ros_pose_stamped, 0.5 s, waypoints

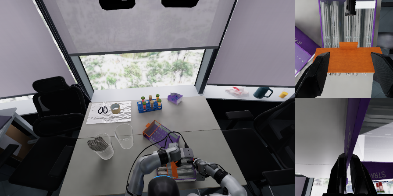R 257 -240 78, 46 0 -89, -1 100 0, 5. L 236 -123 181, 0 -26 -97, -100 1 0, 57. Camera -48 46 1020, 69 -1 -72, -4 -100 -3
right_pose: {position: {x: 0.2573, y: -0.2404, z: 0.0784}, orientation: {x: -0.007, y: 0.971, z: 0.000, w: 0.238}}
right_gripper: {position: 0.0046}
left_pose: {position: {x: 0.2359, y: -0.1235, z: 0.1808}, orientation: {x: 0.698, y: -0.704, z: 0.091, w: 0.091}}
left_gripper: {position: 0.0570}

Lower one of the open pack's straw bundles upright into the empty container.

right_pose: {position: {x: 0.2573, y: -0.2406, z: 0.0784}, orientation: {x: -0.007, y: 0.971, z: -0.001, w: 0.238}}
right_gripper: {position: 0.0000}
left_pose: {position: {x: 0.2212, y: -0.0453, z: 0.1914}, orientation: {x: 0.700, y: -0.699, z: 0.102, w: 0.107}}
left_gripper: {position: 0.0464}
